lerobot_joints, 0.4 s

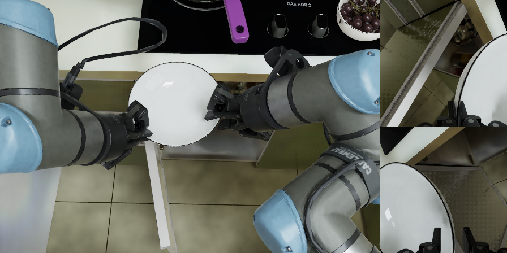R joints -52 -61 -116 -63 106 66, 351 -73 89, 23 50 -83, -34 -76 -55, 29. L joints -84 -77 -92 102 -66 131, 318 64 87, 41 -36 -84, 65 -53 55, 6. Camera 61 -30 694, 41 1 -91, 3 -100 0
{"right_j1.pos": -52.1, "right_j2.pos": -60.6, "right_j3.pos": -115.7, "right_j4.pos": -63.2, "right_j5.pos": 106.5, "right_j6.pos": 66.1, "right_grip.pos": 33, "left_j1.pos": -83.5, "left_j2.pos": -77.3, "left_j3.pos": -92.2, "left_j4.pos": 101.5, "left_j5.pos": -65.9, "left_j6.pos": 131.2, "left_grip.pos": 6}

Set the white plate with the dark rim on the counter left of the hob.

{"right_j1.pos": -53.4, "right_j2.pos": -59.9, "right_j3.pos": -113.6, "right_j4.pos": -66.5, "right_j5.pos": 107.4, "right_j6.pos": 64.5, "right_grip.pos": 34, "left_j1.pos": -83.5, "left_j2.pos": -77.3, "left_j3.pos": -92.3, "left_j4.pos": 101.5, "left_j5.pos": -66.0, "left_j6.pos": 131.2, "left_grip.pos": 0}
